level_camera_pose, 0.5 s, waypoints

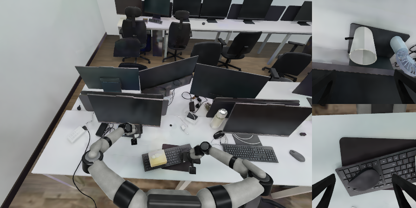R 268 1042 335, -1 100 -2, -100 -1 6, 89. L -145 1001 557, -5 91 42, -99 1 -14, 88. Camera 1176, 2 77 64, 100 -3 0
R567760334499600498400499506089 L464750389495591542401501486088

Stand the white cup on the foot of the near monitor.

done
